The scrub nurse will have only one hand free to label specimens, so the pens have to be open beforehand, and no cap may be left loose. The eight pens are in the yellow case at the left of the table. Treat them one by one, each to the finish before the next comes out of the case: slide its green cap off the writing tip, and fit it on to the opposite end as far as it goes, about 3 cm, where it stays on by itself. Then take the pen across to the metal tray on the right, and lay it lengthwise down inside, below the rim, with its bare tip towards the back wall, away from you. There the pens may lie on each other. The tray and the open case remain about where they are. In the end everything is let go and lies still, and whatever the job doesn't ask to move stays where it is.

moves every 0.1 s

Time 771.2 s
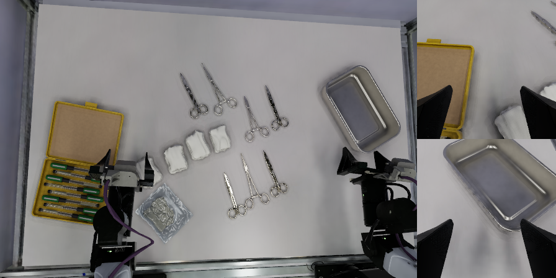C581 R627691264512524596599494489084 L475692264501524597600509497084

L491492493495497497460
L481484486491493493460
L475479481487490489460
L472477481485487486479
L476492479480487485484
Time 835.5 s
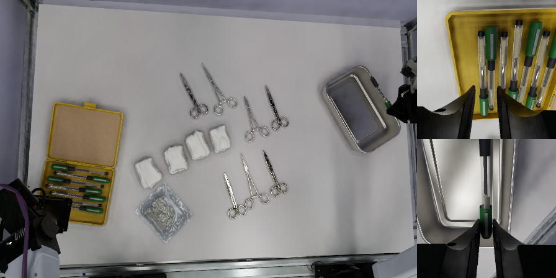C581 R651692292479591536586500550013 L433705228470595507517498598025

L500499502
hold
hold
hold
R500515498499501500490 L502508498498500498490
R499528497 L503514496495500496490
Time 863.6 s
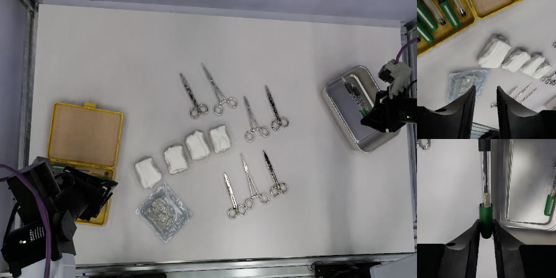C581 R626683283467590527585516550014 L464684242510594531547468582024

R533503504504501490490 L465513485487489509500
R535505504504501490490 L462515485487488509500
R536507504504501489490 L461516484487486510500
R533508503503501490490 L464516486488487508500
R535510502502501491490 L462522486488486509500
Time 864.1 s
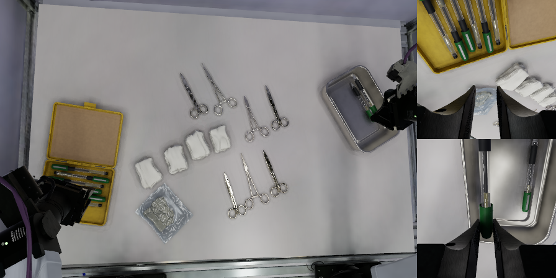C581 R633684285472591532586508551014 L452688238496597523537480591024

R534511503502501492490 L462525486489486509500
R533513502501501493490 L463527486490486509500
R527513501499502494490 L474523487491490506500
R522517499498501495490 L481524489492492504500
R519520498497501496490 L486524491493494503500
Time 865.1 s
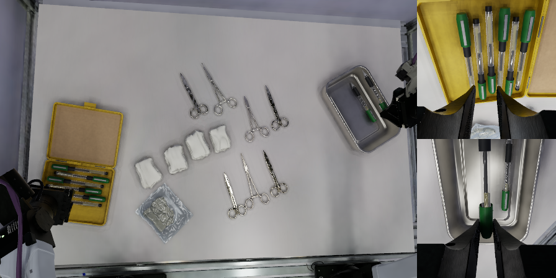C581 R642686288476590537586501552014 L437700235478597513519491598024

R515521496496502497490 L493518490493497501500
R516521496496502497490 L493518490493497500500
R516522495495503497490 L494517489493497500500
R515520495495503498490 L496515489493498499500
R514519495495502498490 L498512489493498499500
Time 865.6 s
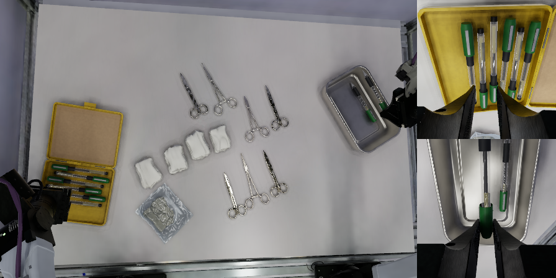C581 R643687289477590538586501552014 L435703235476596512516492598024

R513518495495502498490 L499510490493499499500
R512517495495502498490 L500510489493499499500
R512516495496502498490 L501510489493499499500
R511515495496502498490 L501510489494500498500
R508510496497502498490 L501509490494500498500
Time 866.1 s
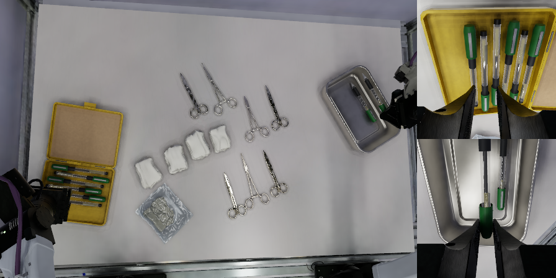C581 R645691288478591535586501550014 L434704234476597510515494599024

R503504498 L502506492495500498500
L501502494497500499500
L502500496
R498500500 L501499498
R498500500 L501499499
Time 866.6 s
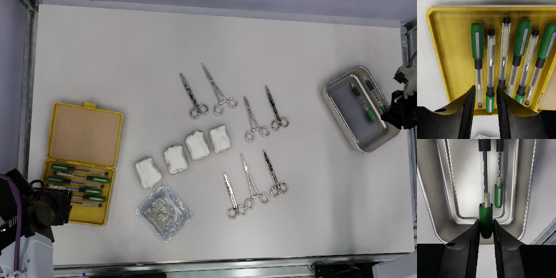C581 R646692287480592534587501550014 L435706232477597506515497599024

R498500500
hold
hold
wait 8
R499514500 L501507498497501498488
R499526500 L503513496495501497488
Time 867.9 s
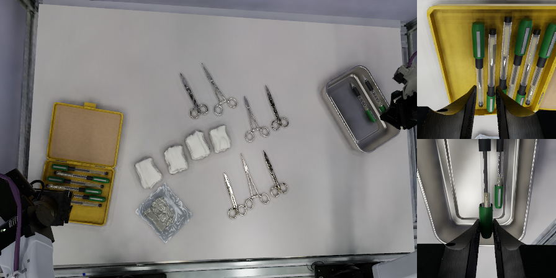C581 R646694287480592534587501550014 L435706232478597506515498599018

R499527500 L503515495494501496491
R501525504 L504518494493500495500
R502521508503500499490 L504518494493501496500
R502521507 L504516494494501496500
R501521504 L503514495494500496500
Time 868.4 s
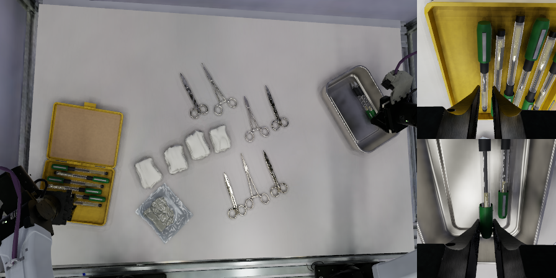C581 R646703286480592534587501550014 L436711230482598500515503599013

R501518504 L503514495495501496500
R501514504 L503513495495501497500
R501512504 L503512495495501497500
R501512503 L503511496496500497500
R500512503 L503511496496500497500
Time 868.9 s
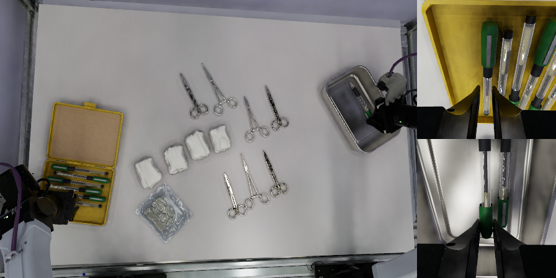C581 R646708287480592535587500550014 L437713229484599496515506599013

R500511502 L503509496496500498500
R500510501 L502508497497500498500
R500507501 L502506498
R500505501 L502506498
R500504501 L502506498
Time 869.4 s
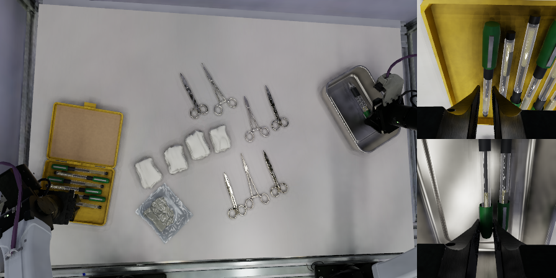C581 R646710287480592535587500550014 L437714228485599495515507599013

R500503501 L502506498
R500503500 L501505498
R500503500 L501505498
R500503500 L501505498
R500502500 L501505498
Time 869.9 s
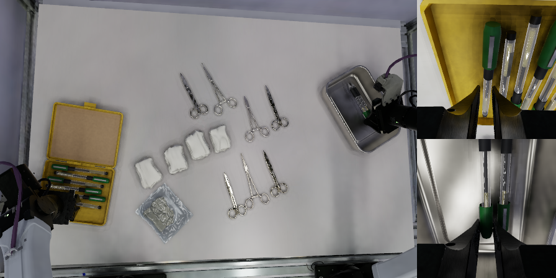C581 R646711287480592534587500550014 L437714228485599495515507599013

L501505498
L501505498
L501505498
L501505498
R500499501500500500514 L501505498498501499486
R500499501500500500508 L501505498498500499486
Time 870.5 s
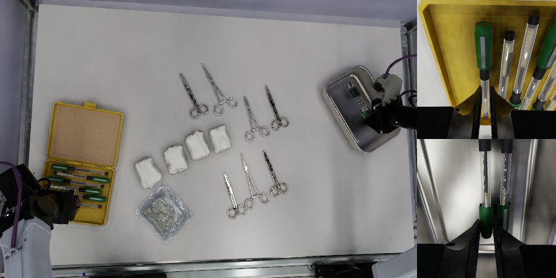C581 R646711287480592534587501550019 L437714229485599495515507599007

R500499501500500500507 L501505497498500499492
L501505497498500499493
L501505497498500499493
L501504497498500499493
L501504497
R499486500 L501480497502500502493
R497473500 L501456498506500504493
R494462499 L500433499513500509493
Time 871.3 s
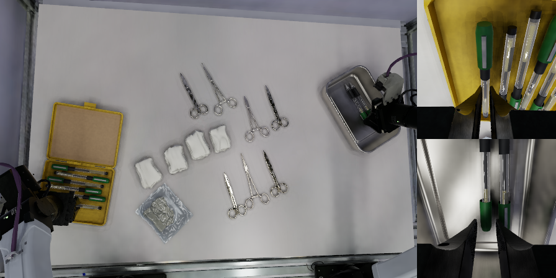C581 R646709288480592534587501549022 L438711228485599496515506599007

R489455496 L498415502520500513493
R482451492499500502500 L496433505512523514493
R478447489499500504500 L498460502499545513493
R474446489498500506514 L500487500485565513493
R471448487497500508514 L501499499479575514493
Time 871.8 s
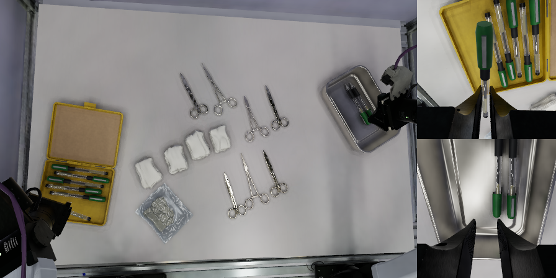C581 R641697287478592532587504549030 L437693228473596511549503587007

R465454484495500510511 L499496501479580515493
R460459481494499512500 L495491504481582517493
R456462479493499513500 L494489506482583517493
R455462479494499513500 L494490506481584517493
R454464479494499513500 L494491506481584517493
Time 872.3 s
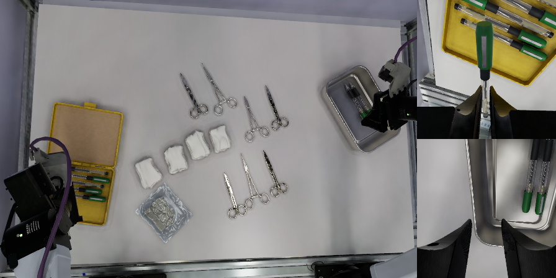C581 R630688283469592524586517549036 L438693227472595514596527508007

R454465478494499513500 L495493504480584517493
R453466479494499514500 L497494502480584517493
R453467479494498514500 L498493504481585516493
R454469480495498514500 L511490514489570511493
R455471480495498513500 L525489523495555505493
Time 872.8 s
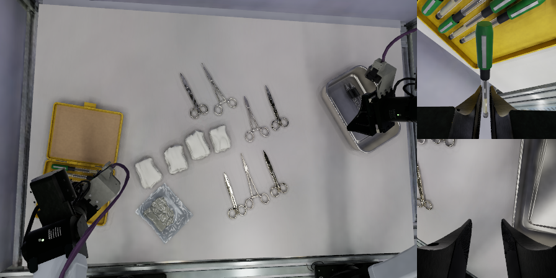C581 R616683279459590515583530548036 L437693226473595517563531429007

R464475482496498511500 L528490523499536501493
R465475483497498511500 L534491522502529497493
R463474483497498511500 L538490523505525494493
R469475486498498510500 L534489521506521494493
R465475484497498511500 L538487524508522492493
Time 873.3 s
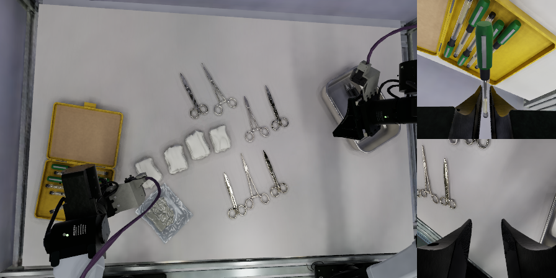C581 R604681274450587507578541547036 L448692234482595524530528409007

R462475483497497511500 L540485526509522491493
R469476485498498510500 L535485524509519492493
R465477484497497511500 L540484527511521491493
R463477483497497512500 L542483529513522491493
R470478485497498510500 L537483527512518492493
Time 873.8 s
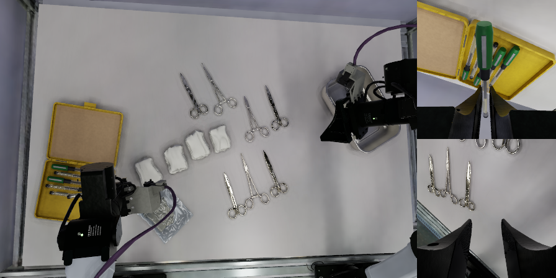C581 R594679271444583501573549547036 L459692239495595530511530405007

R466479483497497511500 L541482530514520491493
R464480482496496511500 L543481532515521490493
R470481484497497510500 L538481529515518491493
R467482482496497511500 L543480531516520489493
R464483482495496512500 L546479531517520489493
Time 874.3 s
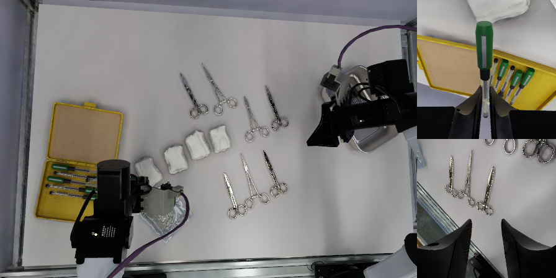C581 R584677268438578496568556548036 L470691246507592538495538408007

R470485484496497510500 L541480528516518490493
R467486483496496511500 L546480528517519489493
R465488483495496511500 L548481529518520488493
R471490485496497510500 L544482525516518489493
R468492484495497511500 L548484524517519488493
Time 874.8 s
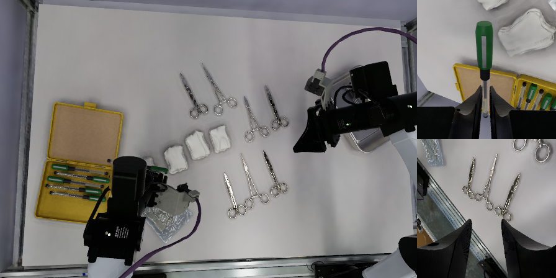C581 R574674264433574490562563548036 L482688254522585547482551416007

R466494484495496511500 L550485524517519488493
R470494486495497510500 L546486521516517489493
R468494486496496511500 L550485523517517488493
R467497486495496511500 L552484524518517488493
R471499487495497510500 L550486523517517489493
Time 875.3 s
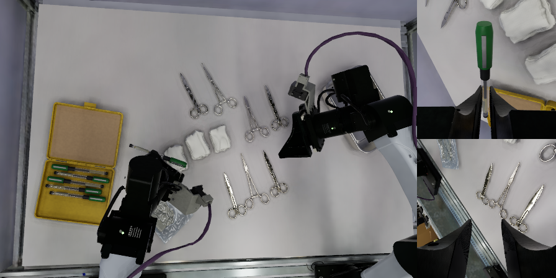C581 R564674260428568485555568548036 L495686261536576554473564428007

R470501487495496510500 L553485523518517488493
R469503487494496510500 L554482523519516487493
R470505487494496510500 L555481522519516487493
R471507487494497508500 L558479521519515487493
R472509487495498507500 L560477520520515487493
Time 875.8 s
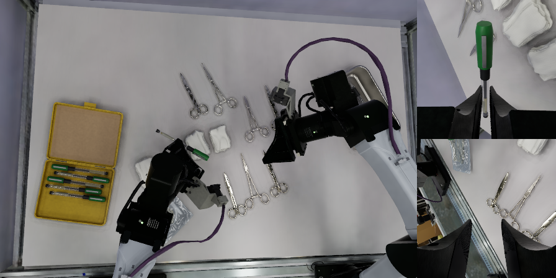C581 R555676257425563480549573548036 L510686268549564558469576443007

R474508489497499506500 L559476518519514487493
R479506491497499505500 L548478514516512488493
R486502494498500505500 L542478509515509488493
R492497496498500504500 L538478505513508489493
R495498496498500504500 L538480501512507490493
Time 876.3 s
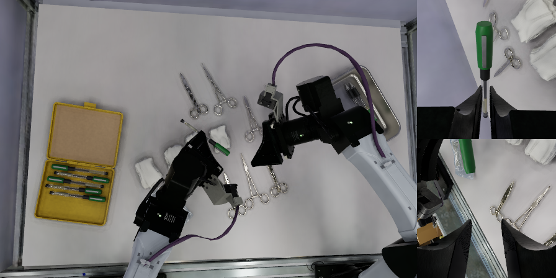C581 R549678255424562480548574547036 L524684272559553560468585457007

R497497495498499504500 L533482500510506490493
R497497494498499504500 L527483501508504491493
R497497494498498504500 L522484501507503491493
R498497494498498503500 L520484501507503492493
R498496496499499503500 L520485500506503492493
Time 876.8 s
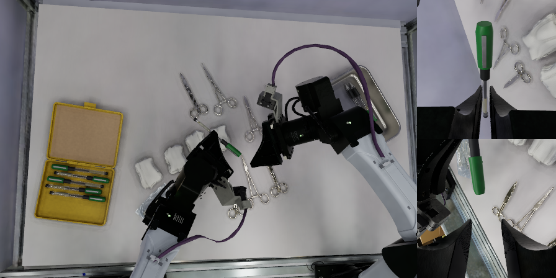C581 R549678255423560479547576546036 L530683272564548561470588463007

R499497497 L520486499506503493493
R500499497 L520487499506503493493
R500498499 L517487499505502493493
R500497500 L513487500504502493493
R500497501 L510487500503501494493
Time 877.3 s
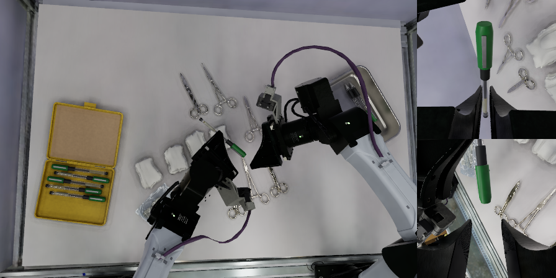C581 R548679254423559477546577544036 L533683272565545561470589466007

R500497501 L509487500503502494493
R500497501 L509487500503502494493
R500497500 L510487500503502494493
R500497500 L509488499503502494493
R500497500 L508491498502502496493
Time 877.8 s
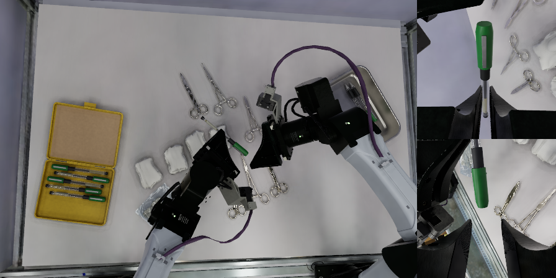C581 R548679254422559477546577545036 L534681273566542562473591468007

R500497500 L506494498501502497493
R500498500 L503497498
R500498500 L501498499
hold
hold
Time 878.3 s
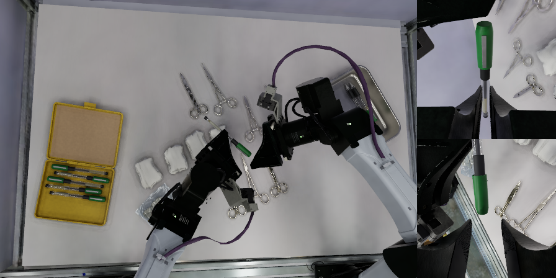C581 R548678254422559478545577545036 L536680272568540561475592469007

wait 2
L506500494500502500493
L513501489500504500493
R501501500500500499494 L519502484500506500493
R501501500500500499494 L522502483501507500493
R501501500500500499488 L515500489501504500493
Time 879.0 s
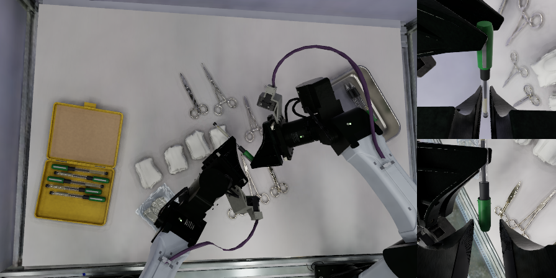C581 R548678254422559478545577545029 L541681267572540557472591470007

R501501500500500499492 L508499495
R501501500500500499494 L502499500
L499499502
L499499502
L499499502
R500501500500500499477 L499500502
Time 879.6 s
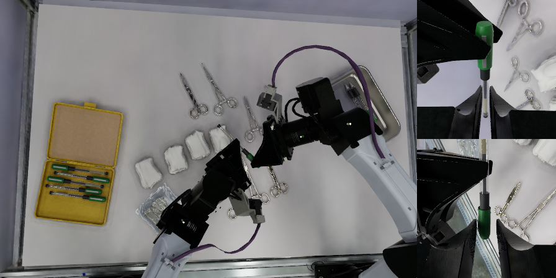C581 R548678254422559478545577546019 L543681267573540556472591471007

R500501500500500499477
R500501501500500499486
R501501501500500499487
R501501502500500500487
R500501502500500500487
R500500502 L492499508501497500493
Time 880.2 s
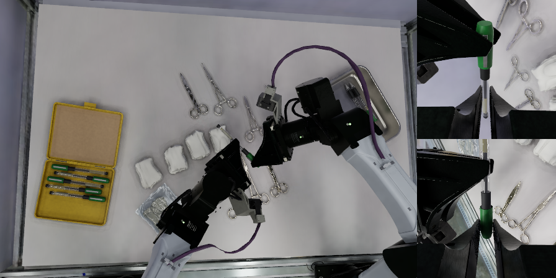C581 R548677254422559478545576546014 L543681267572540556472592471007

R500501502 L484500514501494501493
R501501501 L475500519500491501493
R501502501 L470501522500490501493
R501503500 L470502521500490501493
R500502500 L474502517499493500493
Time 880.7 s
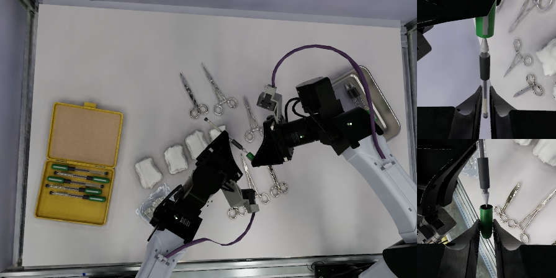C581 R548677254423559478545576547014 L535680272567539563474592470007

R500502501 L481501512499496500493
R500502501 L483502510498497500493
R500502501 L487502507
R499502500 L493502503484491485493
R499502500 L497502501469482471493
